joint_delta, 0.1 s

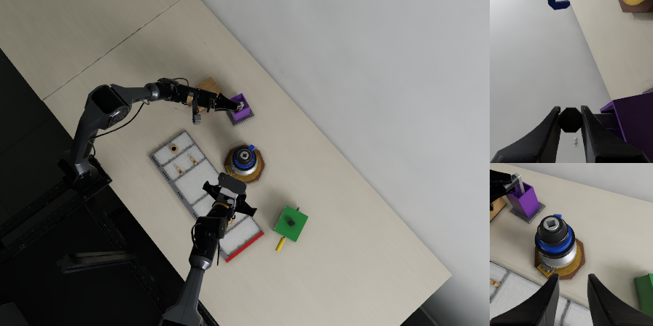R joints 38 93 -66 -22 28 29, 367 -62 213, 61 26 -75, 39 -92 0, 27. L joints 4 132 -75 67 -64 63, 522 169 128, 61 -78 -15, 1 20 -98, 20. Camera 278 -204 1387, 12 16 -98, 79 -61 0

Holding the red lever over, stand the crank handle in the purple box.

R500500500500500500501 L500500499500500500493
